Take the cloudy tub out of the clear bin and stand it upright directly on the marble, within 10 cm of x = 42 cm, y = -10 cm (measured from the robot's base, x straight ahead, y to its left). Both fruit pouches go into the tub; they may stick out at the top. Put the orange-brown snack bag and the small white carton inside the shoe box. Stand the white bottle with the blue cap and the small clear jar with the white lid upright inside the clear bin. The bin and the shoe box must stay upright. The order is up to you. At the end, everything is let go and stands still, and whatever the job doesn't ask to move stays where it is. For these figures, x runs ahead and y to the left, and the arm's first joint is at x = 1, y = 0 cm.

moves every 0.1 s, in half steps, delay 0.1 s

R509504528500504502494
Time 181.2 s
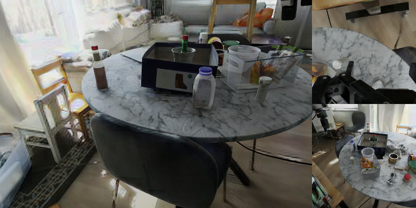C530 R572515357524597503426520436088e659421297

R517506557500510506494
R526510583500514508495
R522510579500512506500
R524510583500510506494
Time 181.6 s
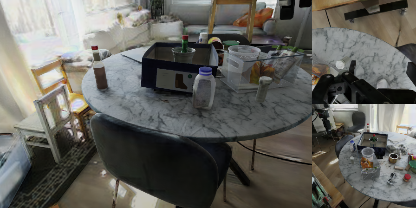C530 R575516362522598501422518440082e658421297

R522512587502510506494
R523510597502512508495
R518508581502508506500
R520506585502508506494
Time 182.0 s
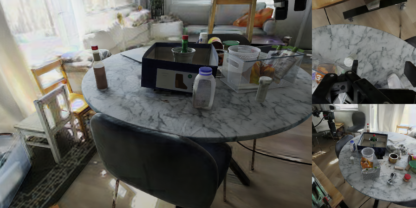C530 R579518373518598499418515445075e657420300

R517504591502510506494
R521504601502512508495
R516502587502508506500
R517504591502510506494
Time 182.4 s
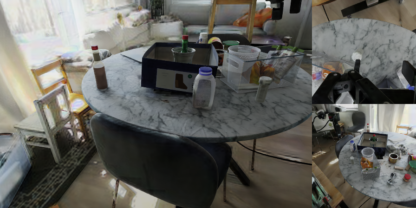C530 R583519384515599497414511451069e655420303

R517504595502510506494
R521504603502512506495
R516504587502508504500
R517504591502510506494
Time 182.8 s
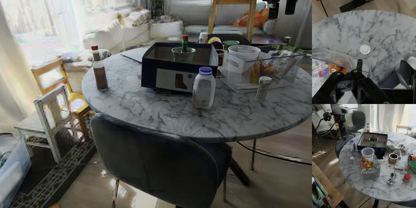C530 R586520395511599496410508456063e652419307

R517506595502510506494
R521506605502512508495
R516504587502510506500
R516504589500510508494
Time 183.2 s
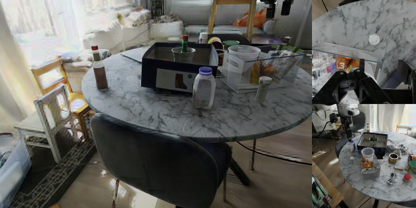C530 R590522406508600496408506462057e649419313

R511504593500512508494
R513506601499514510495
R508504584499510510500
R510506589497510510494
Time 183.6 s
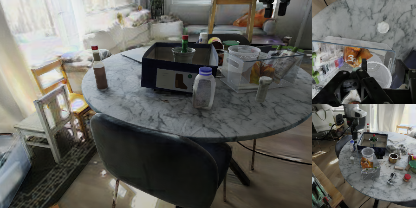C530 R594523417506600495405504468051e645419319

R510506589497510510494
R511504593499512512495
R510504585499510510500
R508504575499508510500
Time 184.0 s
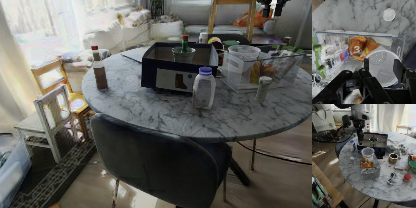C530 R597524428502600494404501474044e642420326

R503502564500508508500
R499500556500506508500
R499500550500504508500
R498498542502504506500
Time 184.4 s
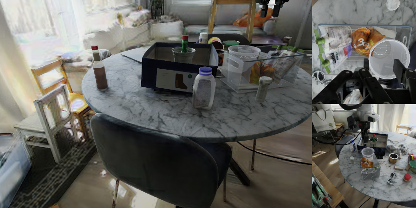C530 R599525435500600494403498478044e640421331

R498498536502502506500
R498496534502502506500
R498496534500502506500
R498496532500502506500
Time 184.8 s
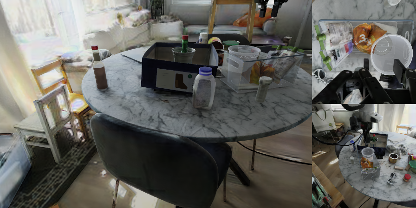C530 R600525438499600494402498479044e639422334

R498498530500502506495
R499498528500502506495
R497496522
R497494520
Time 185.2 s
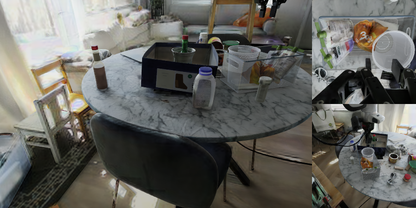C530 R600526440498600494402497481039e638423335

R495494516
R495494514
R495494514
R495494514
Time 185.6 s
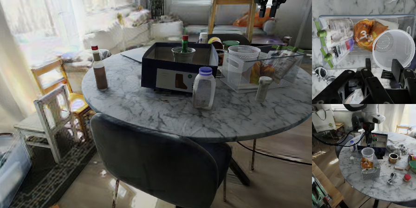C530 R600526441498600494402497481039e638423336

R497496512
R498498508
hold
hold
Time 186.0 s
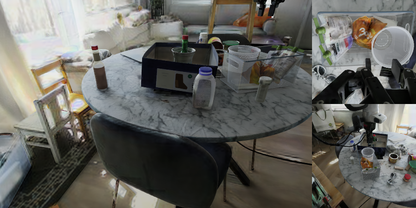C530 R600525443496600494402495481039e638423337

hold
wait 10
R500528500502498500500
R498558500504496502500
R498582502506496504500
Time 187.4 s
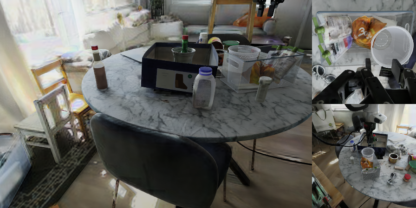C530 R599526442496600493402495480039e637423337

R496604506508496504500
R498612508510494506500
R497608510510494506500
R497606510510496504500
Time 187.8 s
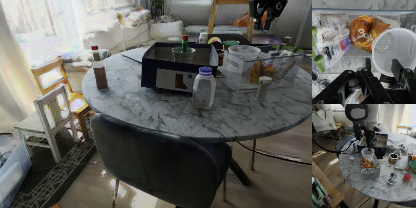C530 R599539442494600494403493478039e635425341

R499604510508498502500
R500578508508498502500
R500566508506498502500
R500556508506498502500
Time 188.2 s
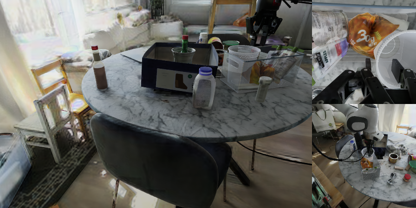C530 R598552442493600495403492477039e632428346

R502546508508500502500
R502540508508500502500
R502532506508500502500
R502526506506498500500
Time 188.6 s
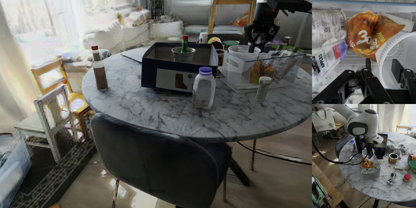C530 R598558443493600495403492477039e631429348

R502518506506498500460
R502512506506500500460
R502508508506500502463
R502508508508500502472
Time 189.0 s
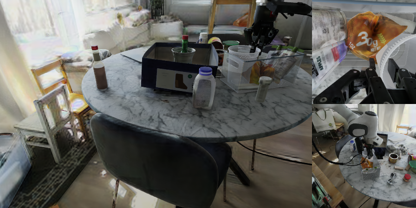C530 R598560442493600495403492477023e630430349

R502508508508500502481
R502508506506500500490
R504508502
R504508500
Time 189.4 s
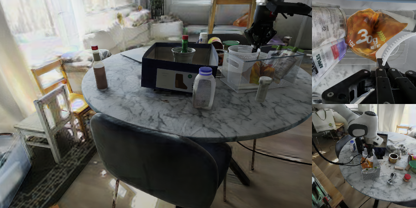C530 R598560443492600497403492477003e630430349

R504508500
R504508498
R504508498
R504508498
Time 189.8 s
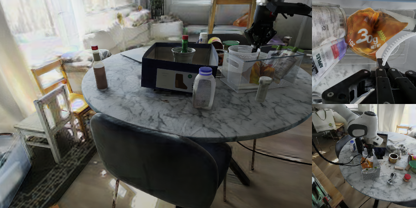C530 R598560443492600497403492477003e631429349

R504508498
R506470498
R508430498
R508392496
R510360493
R513340489
R517336487
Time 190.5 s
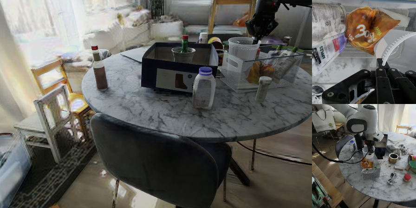C530 R597550444490600499404491475003e633427345

R519340485496502494497
R521346485496502494497
R521390487496502494497
R521430489494504492497
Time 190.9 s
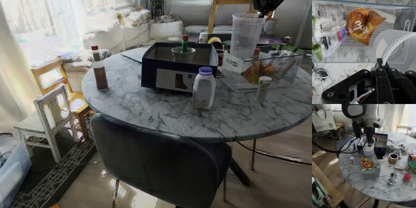C530 R597529444489599500404489474003e638423336

R521466489494504492497
R518484491495504490497
R516488491495504490497
R516488491494504492497
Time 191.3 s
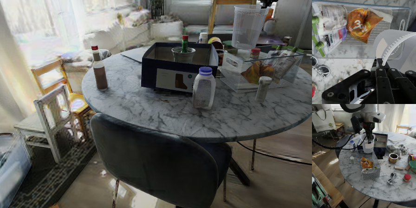C530 R598524444489599501404490474003e640422333

R512486493494504494497
R506486496
R502490498
R498496498
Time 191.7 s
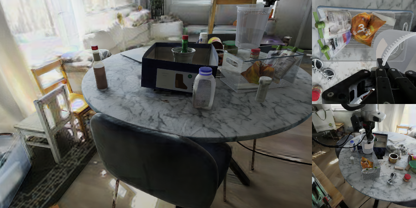C530 R600522443492600498403492476003e640422333

hold
hold
hold
hold
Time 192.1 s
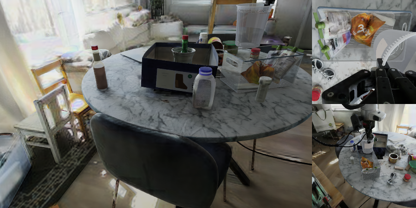C530 R599522443492600498403492476003e640422333

hold
R493502472
R483502443
R476502415
R480500423
R480496415
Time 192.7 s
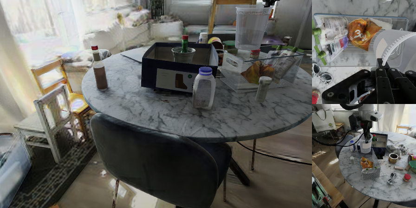C530 R597523437493600496403492477003e641421331

R482496411
R481498403
R484500423506500504497
R482500421506500504497
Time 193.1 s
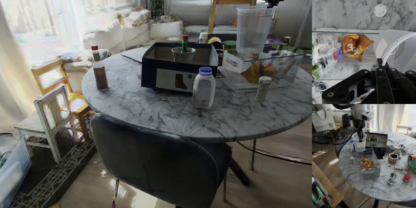C530 R594522425493600495403492476003e644420323

R482500419508500504497
R476502411508500504497
R481502431508500504497
R480506427510500504497
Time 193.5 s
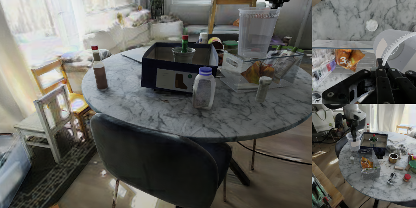C530 R591522414493600494403492476003e648419315

R480512425510502504497
R476516415508502504497
R481514433508502504497
R483528437508502504497
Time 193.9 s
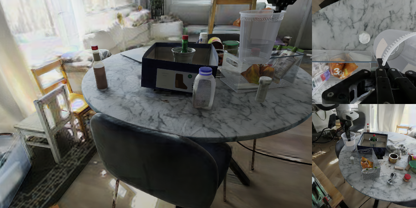C530 R588523402493600494403492476003e652419309

R483544441508502506497
R481560435508502506497
R481580445506502506497
R482590455506502506497
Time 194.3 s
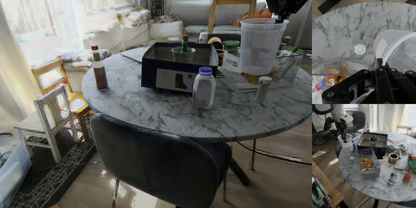C530 R586529394494600496403493475003e654419305

R486596467504502508497
R487572481504504508497
R486578491502504508497
R486578499504504506497
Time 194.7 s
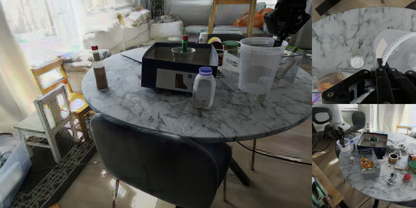C530 R586541388494600497403493475003e653419306

R486580503502502506497
R488574503502502506497
R488564503502502506497
R488554503502500506497
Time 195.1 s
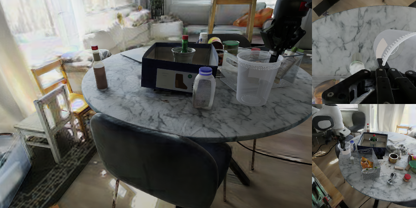C530 R585550388494600497403493476003e649419311

R488546503502500506497
R490540503502500506497
R490530503504500508497
R492528504504500508497
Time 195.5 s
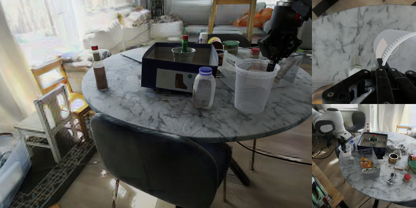C530 R585556388494600497403493477003e645419315

R492526504504498506497
R494526504502498506497
R494526504502500506497
R494524504502500506497
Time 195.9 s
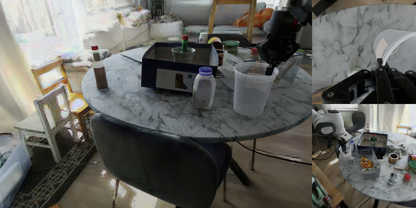C530 R585559388494600497403493476003e644419317

R494520504504500506537
R494514504504500506537
R494510504504500506535
R494510502504500506526
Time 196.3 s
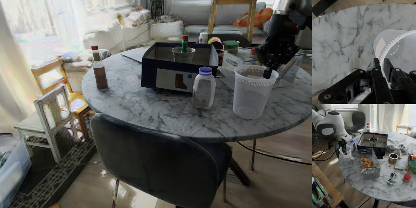C530 R585560388494600497403493477018e643419319

R494508502504500506518
R496508500502498506509
R498506500
hold
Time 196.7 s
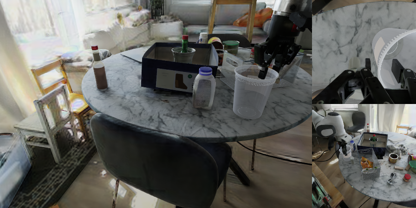C530 R584561388491600498403491476040e642419319

hold
hold
hold
hold
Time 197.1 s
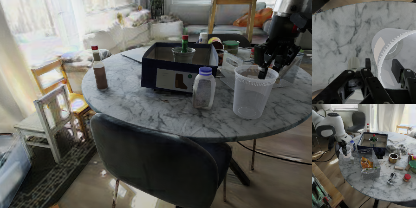C530 R584562388490600498403490476040e643419318

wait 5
R500454502
R500408502
R521380521500498498500
R542364540
R567394557502496494500
R581434566500492492500
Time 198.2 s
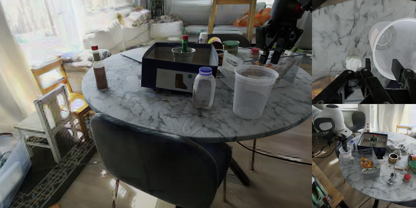C530 R584548392489599498404489475040e648419312

R587468568499490490500
R566490549497492490500
R561496551497492488500
R561498557497492488500
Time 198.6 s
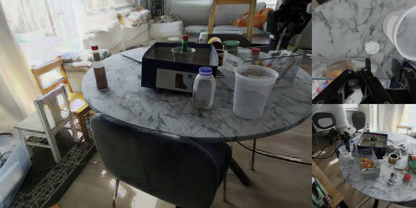C530 R594542402489599500405489472040e651419310

R571498570497492488500
R559498557497494488500
R563500561497492488500
R563500563497492488500
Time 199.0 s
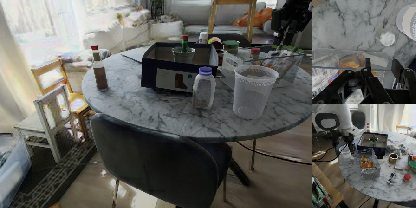C530 R601542410491600500405491470040e649419314

R570498572497490488500
R559498555497492490500
R563498559497492488500
R567498563497492488500
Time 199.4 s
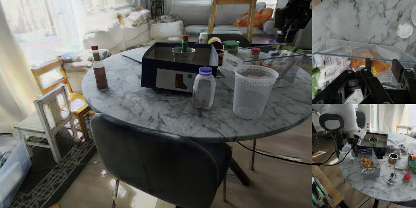C530 R608542418492600501406493466040e648419319

R574498572497492488500
R561498557495494490500
R565498559495494488500
R565498561495492488500
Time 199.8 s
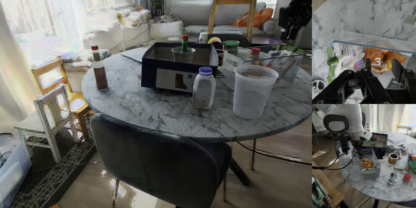C530 R616542427493600502407495464040e646420324

R572498572495490488500
R561498555495492490500
R561512555495494490500
R556522551495494490500
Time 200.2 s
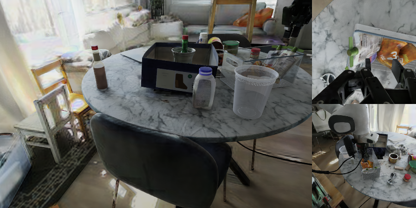C530 R623543435496600502408497460040e644421330

R552528549495494490500
R544526544496496492500
R532530536496498494500
R521530527
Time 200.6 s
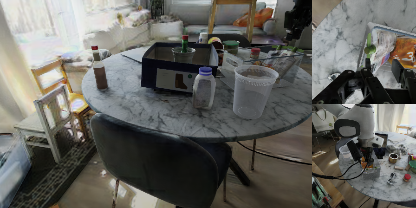C530 R630547441499600501409499458040e642423336

R515528521
R511526519
R511518517
R509514516
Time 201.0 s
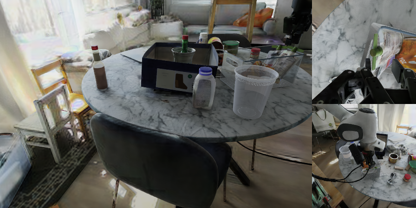C530 R631551442499600500409499457040e641424340

R509512514
R509512514
R509512512
R507512512
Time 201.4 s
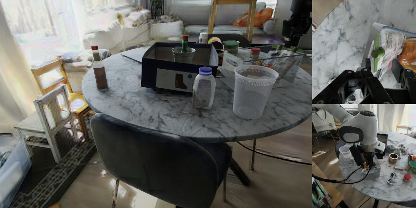C530 R631554442500600500409499458040e640425342

R507508512
R507504512
R507500510
R507498510
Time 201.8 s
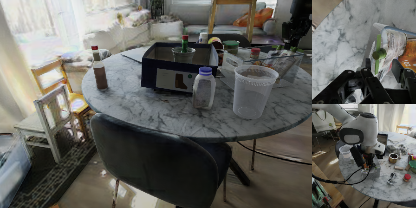C530 R631555443500600499409499458040e640425343

R505498510
R506498508
R504500504
hold
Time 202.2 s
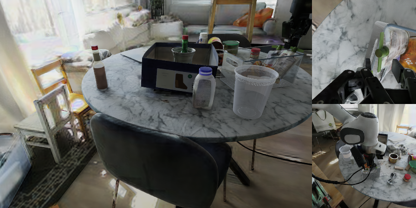C530 R632555444500600500409500458040e639426344

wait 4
R490498496498500504500
R482496491498500506500
R477496489496500510491
R471496485494500510491
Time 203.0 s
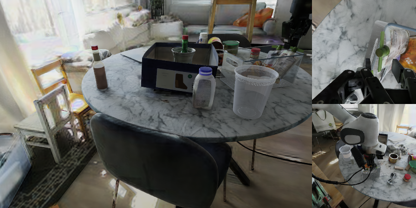C530 R631555444499600500409499458039e639426344

R471494483489500519487
R473492481485500527494
R479496485480500535488
R487500489478498539493
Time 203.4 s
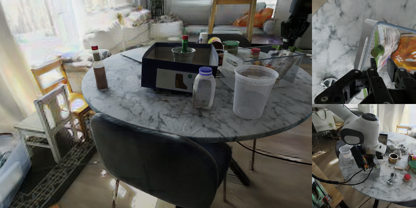C530 R628555443489599497410489459023e640426344

R490506494480498535491
R490510497482498531500
R488508497487498519500
R486504497489498511500
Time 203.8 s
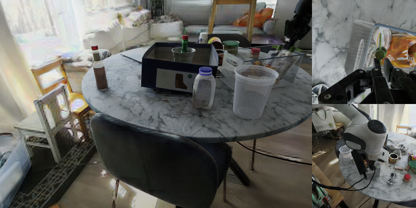C530 R628555442473596489413471460013e641427348

R486500495494498506500
R486496493494498506500
R488494491494500504486
R490494492494500504486
